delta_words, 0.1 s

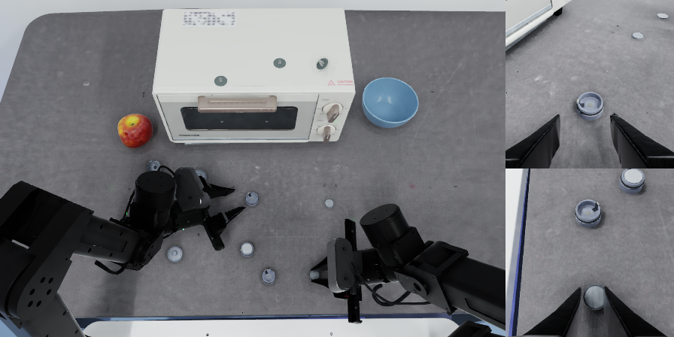R 116 754 151, -66 75 4, 6 0 100, 18. L -42 749 295, 79 45 41, 46 0 -89, 41. Camera 779, -1 90 44, 100 1 0

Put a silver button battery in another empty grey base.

R right 0 close 5 L right 3 up 3 near 2 cw 1 tipright 1 open 1
